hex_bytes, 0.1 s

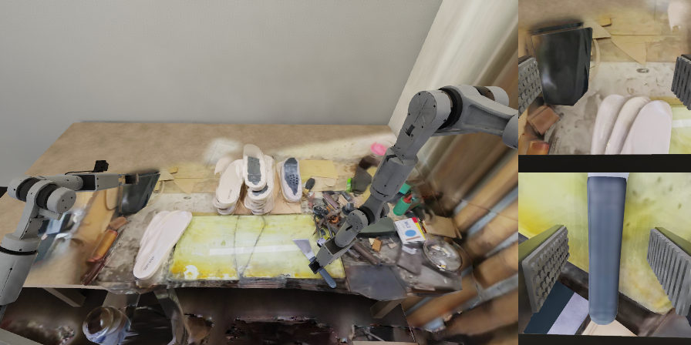R 216 817 371, -6 99 11, 85 0 53, 53. L -427 566 537, 1 69 73, 100 -3 1, 81. Base. Camera 857, 0 71 71, 100 0 0

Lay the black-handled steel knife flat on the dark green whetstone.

7F8800813800800800531800800800800800800000800800800
